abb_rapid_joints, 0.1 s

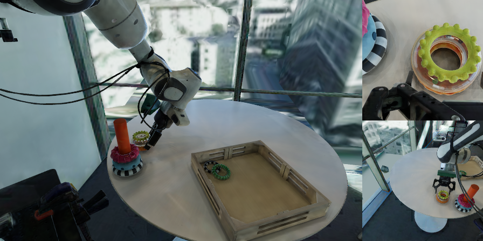R joints 10 48 2 -97 28 118 33, 531 209 16, -43 36 -83, 64 77 0, 88. Camera 206 -425 495, 55 69 -48, 78 -63 -1
MoveAbsJ [9.9,47.5,2.1,-96.7,27.9,118.4,33.0], vmax, fine, tool0;
g_MoveTo 87.8;

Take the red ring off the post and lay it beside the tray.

MoveAbsJ [9.8,46.8,1.5,-96.3,27.6,117.1,33.0], vmax, fine, tool0;
